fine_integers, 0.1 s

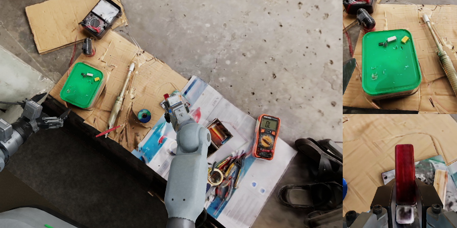R 593 -108 69, 40 45 -80, 75 -66 1, 19. L 418 224 232, 81 -10 -58, -13 -99 0, 101. Camera 361 -217 1198, 17 8 -98, 41 -91 0
59347,-10801,6937,-25141,-11432,-8463,1900,41846,22355,23157,27354,-1764,14138,10140

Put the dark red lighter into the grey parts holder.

58740,-9982,8233,-24663,-12298,-8763,0,41845,22355,23157,27354,-1764,14138,10140
